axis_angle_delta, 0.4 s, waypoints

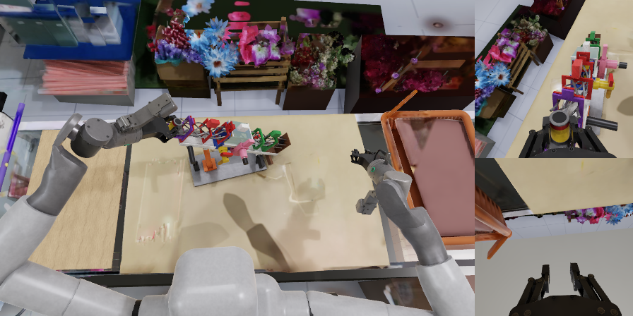R 429 -427 246, 70 -8 -71, 12 99 1, 28. L 485 122 366, 51 -55 -67, -84 -48 -25, 26. Camera 41 -40 1125, 40 -1 -92, -3 -100 -1

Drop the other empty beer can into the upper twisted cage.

right position: 0.0 0.0 0.0; rotation: -0.88 -0.11 -0.47 0.1; gripper: 2.8
left position: -0.1 0.2 -0.4; rotation: -0.83 0.10 -0.55 0.3; gripper: 0.0
